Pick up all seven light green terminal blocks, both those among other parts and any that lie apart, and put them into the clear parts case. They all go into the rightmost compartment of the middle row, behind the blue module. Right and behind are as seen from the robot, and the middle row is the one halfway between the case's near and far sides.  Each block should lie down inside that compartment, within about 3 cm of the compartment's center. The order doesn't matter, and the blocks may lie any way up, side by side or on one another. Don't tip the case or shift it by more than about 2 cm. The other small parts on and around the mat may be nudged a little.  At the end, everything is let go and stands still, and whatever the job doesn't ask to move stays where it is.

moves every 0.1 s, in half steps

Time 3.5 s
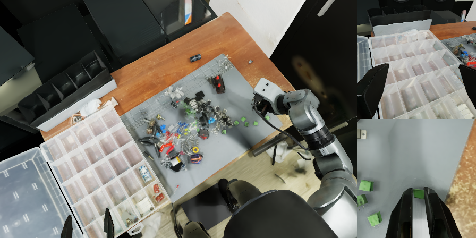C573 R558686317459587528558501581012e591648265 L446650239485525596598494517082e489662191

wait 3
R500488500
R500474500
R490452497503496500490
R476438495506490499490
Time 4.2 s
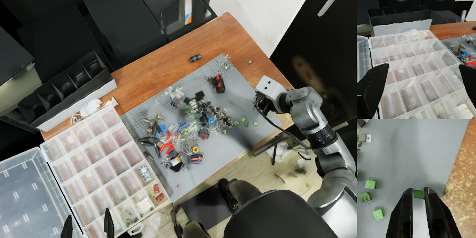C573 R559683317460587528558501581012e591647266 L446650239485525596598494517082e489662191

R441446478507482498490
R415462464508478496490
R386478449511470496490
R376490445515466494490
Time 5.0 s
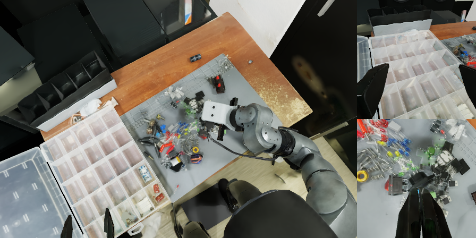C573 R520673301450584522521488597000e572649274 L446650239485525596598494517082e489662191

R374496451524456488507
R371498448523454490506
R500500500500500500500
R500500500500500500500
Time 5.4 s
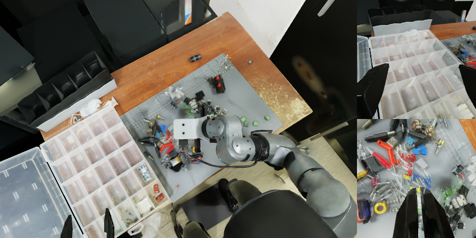C573 R505673295450584520502479598003e558648275 L446650239485525596598494517082e489662191

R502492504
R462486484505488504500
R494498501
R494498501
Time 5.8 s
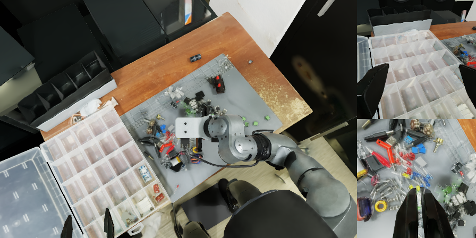C573 R503672293448584519501479598003e559648275 L446650239485525596598494517082e489662191

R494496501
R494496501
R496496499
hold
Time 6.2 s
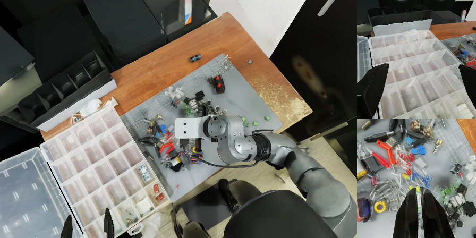C573 R503672293448584519500478598003e559648275 L446650239485525596598494517082e489662191

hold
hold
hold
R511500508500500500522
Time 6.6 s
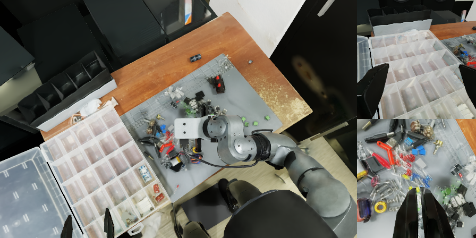C573 R503672293448584519500478598008e559648275 L446650239485525596598494517082e489662191

R521502516497500500522
R542506531488500499513
R555508536478498499500
R568512546471498498500
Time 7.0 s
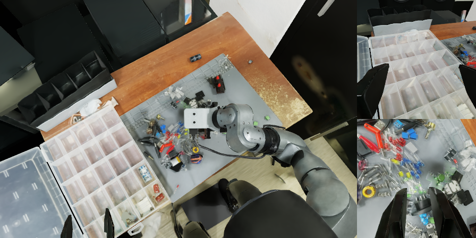C573 R510673299450586514500484599025e565647276 L446650239485525596598494517082e489662191

R571514548468498499500
R560518540472498501500
R550520533477498500500e542478511
R534520521486498502500e533482510
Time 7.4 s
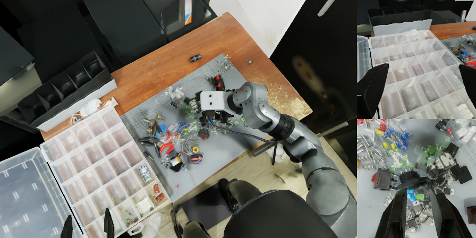C573 R521677307452587502500498600025e572645278 L446650239485525596598494517082e489662191

R525516514490498503500
R507510500495496504500
R508504503
R504500501
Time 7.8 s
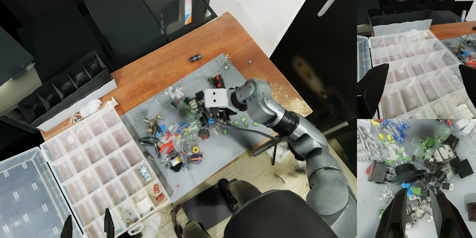C573 R522678308451587499499500600025e575644278 L446650239485525596598494517082e489662191

R504500501
R504500501
R504500501
hold
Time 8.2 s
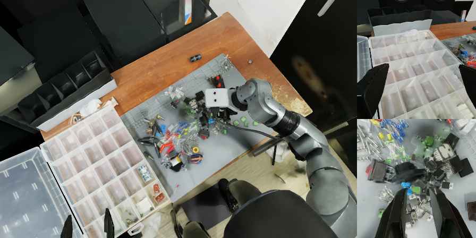C573 R523678308451587499499501600025e575643278 L446650239485525596598494517082e489662191

hold
hold
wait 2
R500508500
R500516497
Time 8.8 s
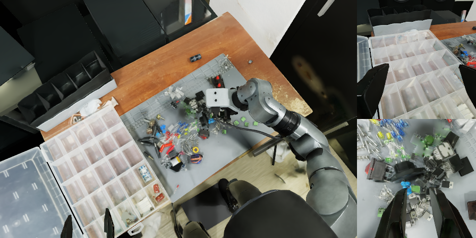C573 R523679308451587499499501600025e575644278 L446650239485525596598494517082e489662191

R498524496
R496526495
R498524499
R498520499
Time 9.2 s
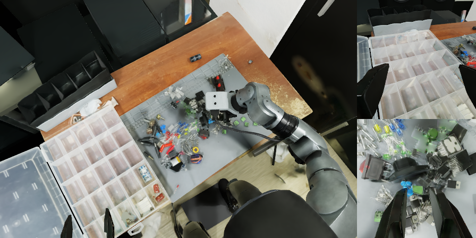C573 R523683308451587499499501600025e575645277 L446650239485525596598494517082e489662191

R497514500
R496510499e503496502
R496506499e502494504
R496504495
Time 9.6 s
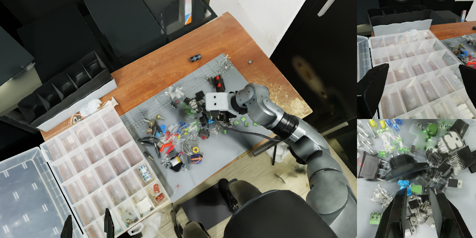C573 R524685308451587499500501600025e576645277 L446650239485525596598494517082e489662191

R494500495499498502482
R495498496500498500482
R496498499500498500491
R496498499
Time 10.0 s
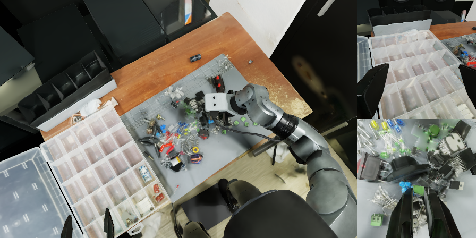C573 R523685308451587499499501600011e576645277 L446650239485525596598494517082e489662191

hold
hold
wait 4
R500486500
R500472500
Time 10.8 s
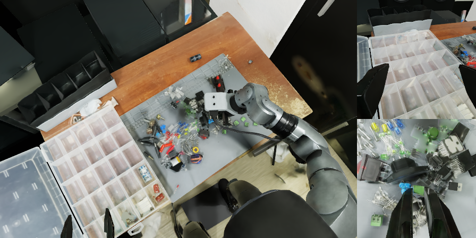C573 R523684308451587498499501600011e575645277 L446650239485525596598494517082e489662191

R486454492504496501490
R472444484507494500490
R438454466513488500490
R415470456517486498490
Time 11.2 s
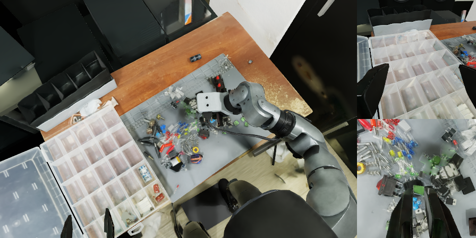C573 R517676305449586499494498600011e573642280 L446650239485525596598494517082e489662191

R394486448524484498490
R386494445527482498490
R380496443531478498490
R381496448532478497490
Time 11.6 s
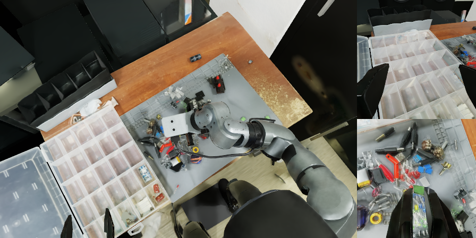C573 R495672293448585503480484597011e556642279 L446650239485525596598494517082e489662191

R387498450531480498490
R392498454530482497490
R406500462524486498490
R416504469521488498490
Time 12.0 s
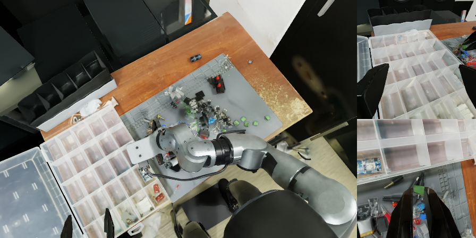C573 R472671281447584510466468589011e537637271 L446650239485525596598494517082e489662191

R434510481517494498490
R443510482513494500490
R462510491508498499490
R470510493
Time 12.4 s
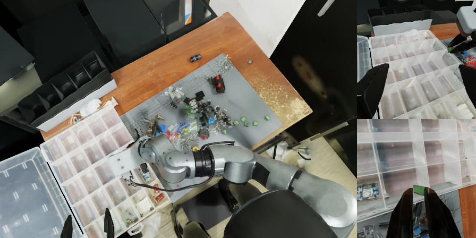C573 R463672278447583513463463585011e529634265 L446650239485525596598494517082e489662191

R484504495
R494502501
hold
hold
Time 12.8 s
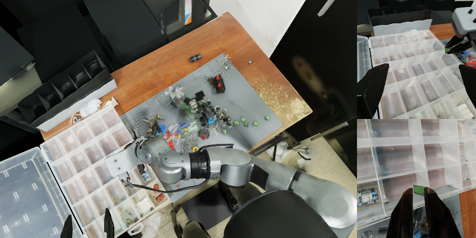C573 R461672277447584513463463585011e528632263 L446650239485525596598494517082e489662191

hold
R494502495
R487504490
R489514494
R491524498
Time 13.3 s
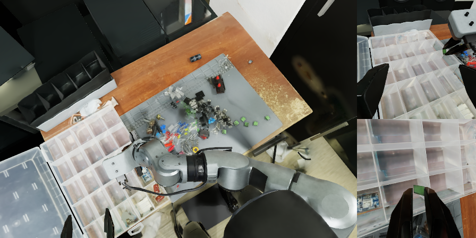C573 R460673276447583514463462585011e527632261 L446650239485525596598494517082e489662191

R493534502
R492542504
R492536501
R496530505
